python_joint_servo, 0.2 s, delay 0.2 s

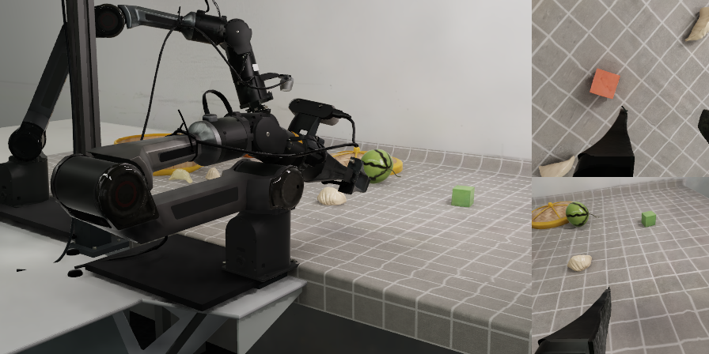R joints -1 1 2 -4 26 10, 169 -312 104, 90 -7 -43, -11 -99 -8, 100. L joints -39 117 -102 -10 65 13, 343 -26 112, 8 -28 -96, -76 -63 12, 70. Camera -721 -872 336, 76 61 -22, 62 -78 0
right.servo_j([-0.026, 0.013, 0.031, -0.072, 0.462, 0.177])
right.gripper.move(0.100)
left.servo_j([-0.677, 2.039, -1.779, -0.182, 1.134, 0.235])
left.gripper.move(0.070)

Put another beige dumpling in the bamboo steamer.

left.servo_j([-0.813, 2.191, -2.027, -0.141, 1.164, 0.343])
